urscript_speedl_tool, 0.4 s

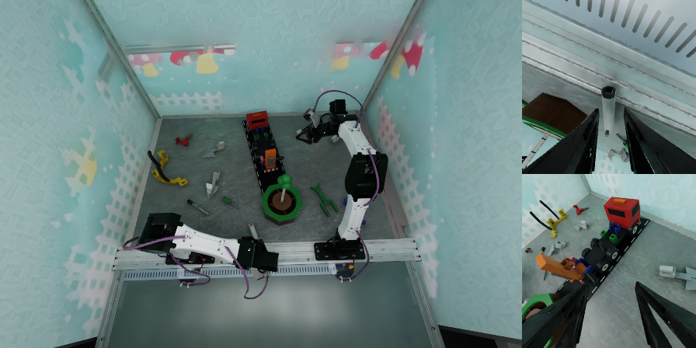R 172 784 629, -73 62 30, 56 28 78, 61. L -30 908 160, 14 93 35, -90 26 -35, 32. Camera 953, -1 88 48, 100 1 0

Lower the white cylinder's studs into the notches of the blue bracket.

speedl(in_tool([0.000, 0.000, 0.000, 0.00, 0.00, 0.00]), a=5) # right
rq_move(90) # right
speedl(in_tool([0.001, 0.001, 0.029, 0.00, -0.02, 0.01]), a=5) # left
rq_move(169) # left
